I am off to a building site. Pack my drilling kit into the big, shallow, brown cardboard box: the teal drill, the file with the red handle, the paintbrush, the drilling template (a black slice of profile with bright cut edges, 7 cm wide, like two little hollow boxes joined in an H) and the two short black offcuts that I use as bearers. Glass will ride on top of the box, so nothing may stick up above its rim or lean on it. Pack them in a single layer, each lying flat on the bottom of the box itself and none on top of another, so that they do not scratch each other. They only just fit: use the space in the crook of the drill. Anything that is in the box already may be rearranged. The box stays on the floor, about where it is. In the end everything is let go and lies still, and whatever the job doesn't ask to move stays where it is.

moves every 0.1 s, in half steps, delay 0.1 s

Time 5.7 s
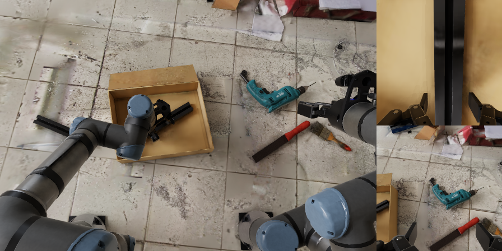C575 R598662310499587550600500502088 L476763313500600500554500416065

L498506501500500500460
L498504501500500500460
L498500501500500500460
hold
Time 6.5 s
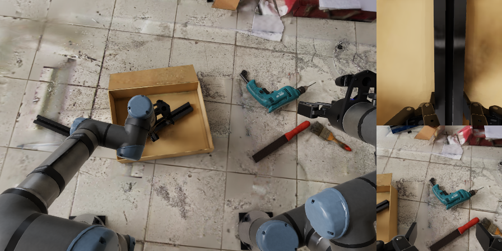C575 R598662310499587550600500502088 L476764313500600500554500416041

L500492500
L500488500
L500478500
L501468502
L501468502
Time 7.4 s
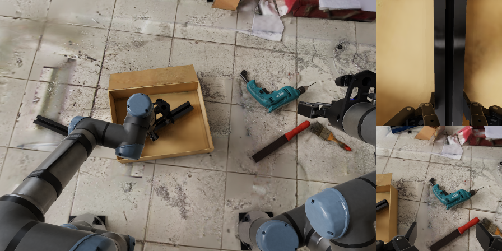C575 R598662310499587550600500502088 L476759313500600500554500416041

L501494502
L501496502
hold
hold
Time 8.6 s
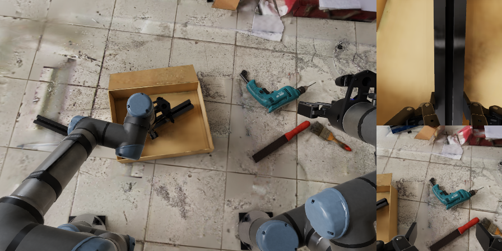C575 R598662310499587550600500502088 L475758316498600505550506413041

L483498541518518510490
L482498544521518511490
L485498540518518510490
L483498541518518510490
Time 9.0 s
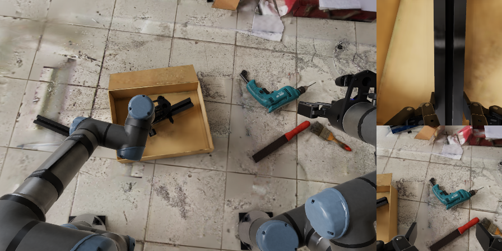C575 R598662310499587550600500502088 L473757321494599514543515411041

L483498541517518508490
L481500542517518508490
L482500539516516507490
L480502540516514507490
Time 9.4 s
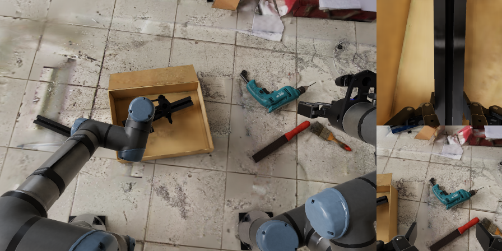C575 R598662310499587550600500502088 L471757326492597521535523409041

L478502541516514507490
L477502542516514507490
L477504540515514505490
L477504540515514505490
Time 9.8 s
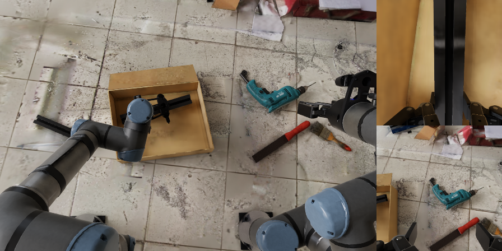C575 R598662310499587550600500502088 L469756331491595529529530409041

L477504540514514503490
L476506541514514503490
L476506538512514504490
L476508538511512503490
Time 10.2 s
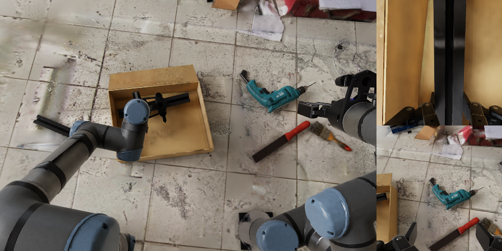C575 R598662310499587550600500502088 L466757336491593535523536410041

L476508538511512503490
L475510539511512503490
L476510538508512502490
L482514528507510503490
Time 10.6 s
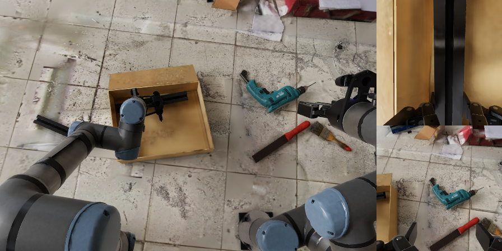C575 R598662310499587550600500502088 L464757341492591540518541410041

L488520519504506502490
L492522510
L496522505
L497520502
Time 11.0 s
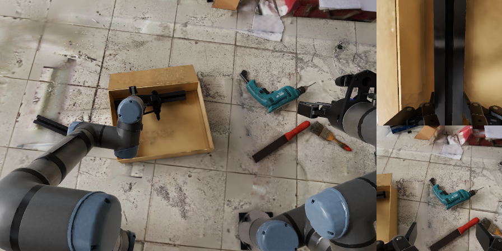C575 R598662310499587550600500502088 L463759344493591542516542411041

L497516499
L497512499
L497508499
L497506499500500500514
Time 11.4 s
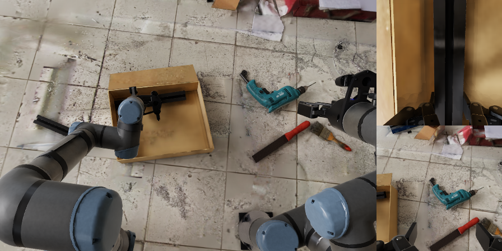C575 R598662310499587550600500502088 L462760344493591542516543411041

L497506499500500500506
L499504498500500500506
L499502498499500498506
L499496498499500498506
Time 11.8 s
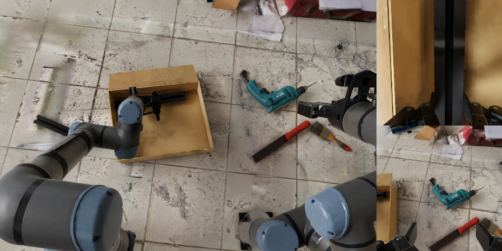C575 R598662310499587550600500502088 L462761344492590542516543411051

L499490498
L499470498
L500450500
L500424500
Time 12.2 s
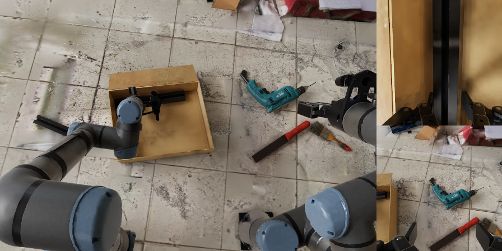C575 R598662310499587550600500502088 L462760343493591541516542411047

L501404502
L501390502
L501382502
L501386502501500502518
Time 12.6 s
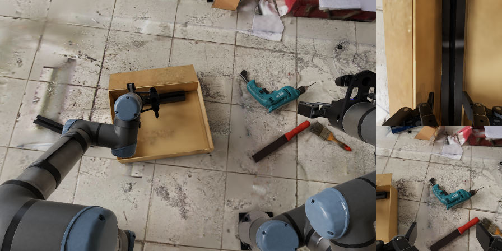C575 R598662310499587550600500502088 L462749343493591541516542411047

L503392501501500502518
L502416499501500502518
L502438499500500500518
L502460499500500500509
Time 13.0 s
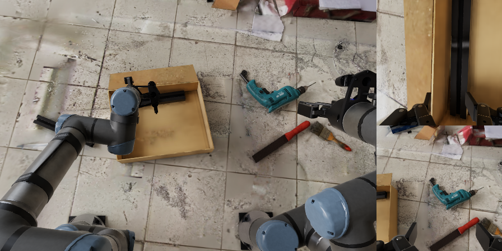C575 R598662310499587550600500502088 L462737344493591541516542411066

L502476499
L503486501
L503490501
L503492501
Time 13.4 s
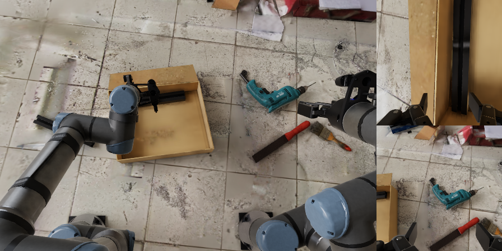C575 R598662310499587550600500502088 L462735343493591541516542410065

L501494502
L502496499
hold
hold
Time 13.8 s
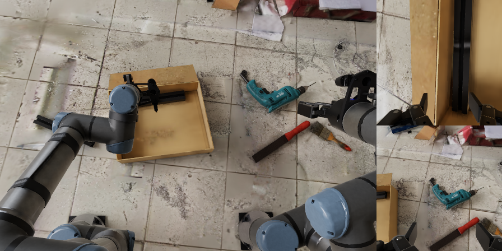C575 R598662310499587550600500502088 L462734344493591541516542411065

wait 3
L488502500
L461502498498496501500
L420502493495492503500
L370502483490486504500
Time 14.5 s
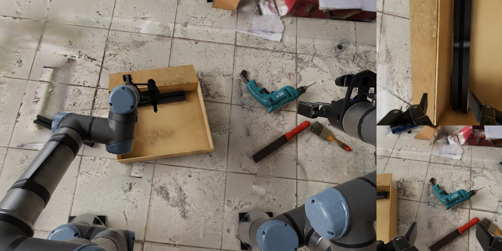C575 R598662310499587550600500502088 L460734343492591541516542411065

L321504469484478505500
L278506448482472504500
L246508423476468503500
L298508431482474502500
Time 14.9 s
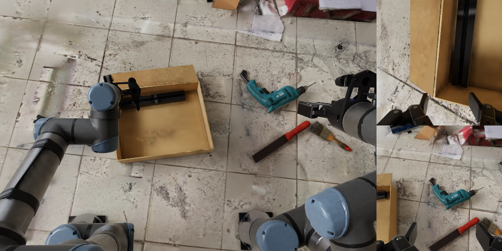C575 R598662310499587550600500502088 L437735339487593534524536410065

L288510407478472499500
L281514381477468497500
L268518347475464494500
L317514370480470494500
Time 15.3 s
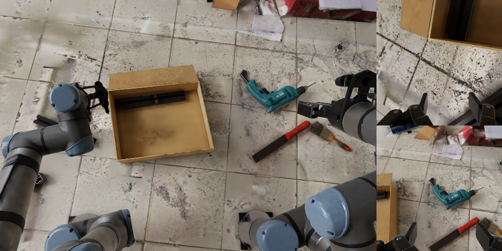C575 R598662310499587550600500502088 L411736328483596524535528411065

L323518348479468492500
L337522330479466489500
L341526306479462485500
L357530290480458482500
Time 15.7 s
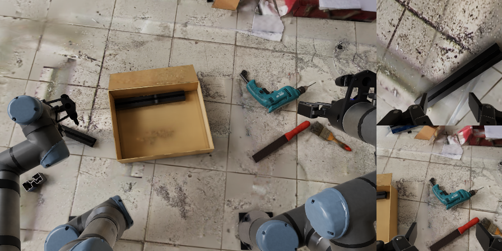C575 R598662310499587550600500502088 L388738309484598512548519415065

L381532287482458478500
L410534295486460478500
L436534312489462478500
L460532335492466479500
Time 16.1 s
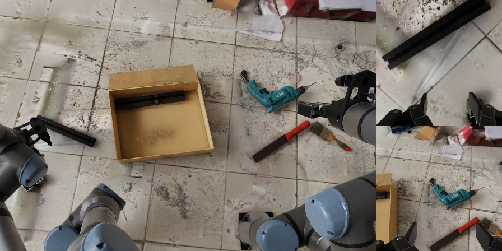C575 R598662310499587550600500502088 L374742283491600503564508423065

L476530362496470482500
L488524392498476485500
L495518423498482489500
L499512452500488493500
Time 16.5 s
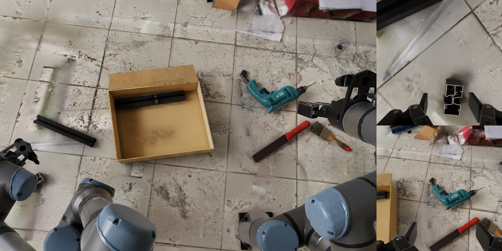C575 R598662310499587550600500502088 L371745267498600500573502431065

L499506472500494496500
L501504486
L500502493
hold
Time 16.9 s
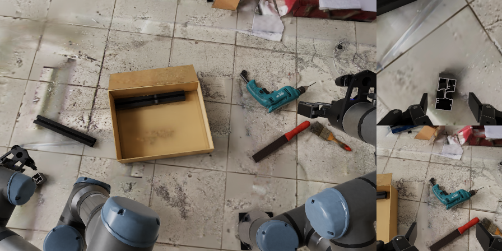C575 R598662310499587550600500502088 L371746264500600500574500433065

hold
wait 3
R500504504498502501500
R499512522492510502500
R499528545483522503500
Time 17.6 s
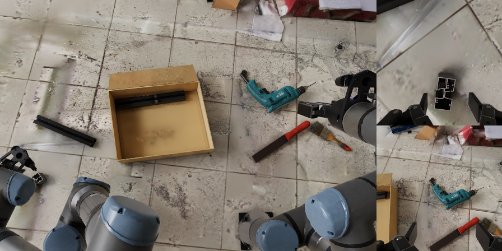C575 R598662310499587549600500501088 L371746264500600500574500433065

R501550574474538507500
R504576603462554507500
R510606628453568508500
R519638646448580506500
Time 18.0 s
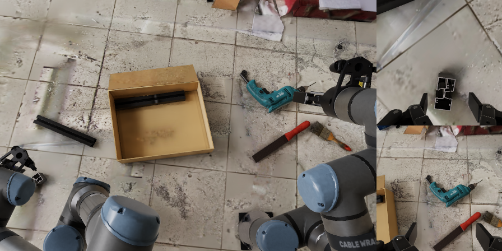C575 R598669320504592538599502484088 L371746264500600500574500433065

R528670656442590505500
R539698659440596502500
R532662621453576500500
R538680612455576495500
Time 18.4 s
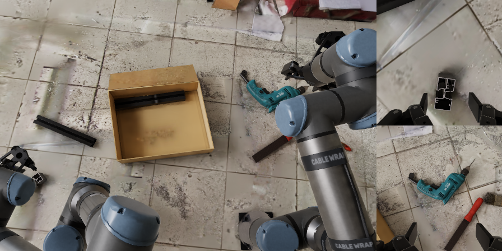C575 R601689339512599512586496450088 L371746264500600500574500433065

R546694601454578490500
R554716596452580487500
R559726586453580484500
R558716568456574485500
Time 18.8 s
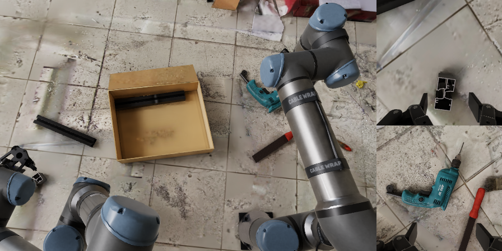C575 R606712351515598489566481427088 L371746264500600500574500433065

R552690550463562485500
R539644533472546489500
R526596519483530492500
R515556509490518495500
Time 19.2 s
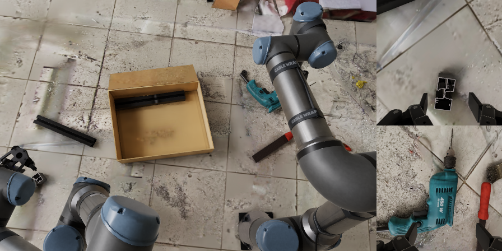C575 R612733357516594471545467417088 L371746264500600500574500433065

R508530505496510498500
R504514502
R503508501
R501504502
